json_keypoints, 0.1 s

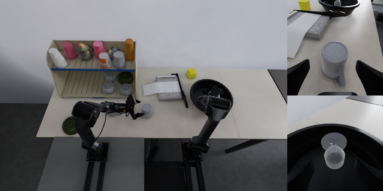R 381 -528 86, 54 -66 -53, -78 -63 -1, 80. L 266 32 109, 25 -81 -53, -96 -28 -1, 93. Camera -181 33 1017, 52 -2 -86, -1 -100 2
{"right": {"points": [316.4, -448.3, 148.8, 419.8, -496.2, 86.0, 341.7, -558.9, 85.2]}, "left": {"points": [236.9, 129.6, 173.3, 212.4, 16.3, 109.0, 320.3, 48.4, 110.0]}}

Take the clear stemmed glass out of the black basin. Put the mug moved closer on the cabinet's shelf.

{"right": {"points": [320.4, -452.8, 144.1, 423.7, -500.4, 81.3, 346.5, -563.3, 81.0]}, "left": {"points": [237.5, 123.5, 168.8, 213.0, 9.9, 104.9, 321.0, 42.2, 105.4]}}
